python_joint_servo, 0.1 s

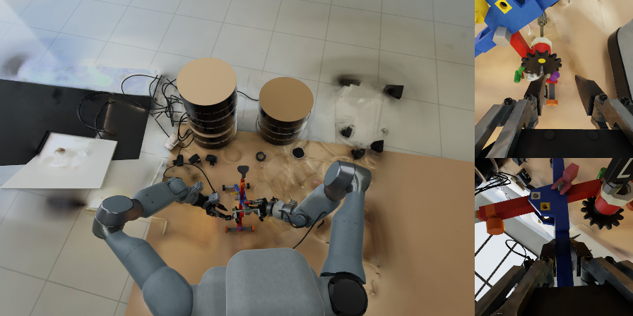R joints -156 -72 41 97 -150 -27 -51, 380 6 227, 32 84 -43, -79 -1 -61, 19. L joints -11 -46 98 -75 -67 -4 51, 347 98 191, -27 -71 -65, -91 -3 41, 39. Camera 66 52 1517, 40 -2 -92, -5 -100 0
right.servo_j([-2.725, -1.251, 0.724, 1.685, -2.615, -0.467, -0.885])
right.gripper.move(0.019)
left.servo_j([-0.196, -0.807, 1.709, -1.316, -1.170, -0.074, 0.882])
left.gripper.move(0.039)

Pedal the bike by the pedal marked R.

right.servo_j([-2.718, -1.278, 0.731, 1.718, -2.556, -0.414, -0.860])
right.gripper.move(0.000)
left.gripper.move(0.040)
